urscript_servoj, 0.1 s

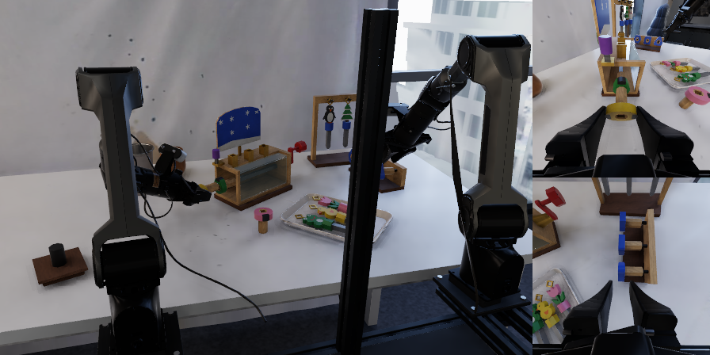R joints -21 105 -65 33 33 -45, 433 -332 109, 49 16 -85, 15 -98 -10, 26. L joints 4 123 -56 82 -58 -33, 421 171 64, 45 -76 -46, -86 -51 0, 49. Camera -578 232 528, 90 -20 -40, -22 -98 0
servoj([-0.3578, 1.8272, -1.1352, 0.5727, 0.5692, -0.7921]) # right
rq_move(187) # right
servoj([0.0677, 2.1384, -0.9780, 1.4277, -1.0069, -0.5696]) # left
rq_move(129) # left

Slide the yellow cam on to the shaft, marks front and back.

servoj([0.0540, 2.1426, -0.9827, 1.4160, -0.9884, -0.5689]) # left
rq_move(240) # left
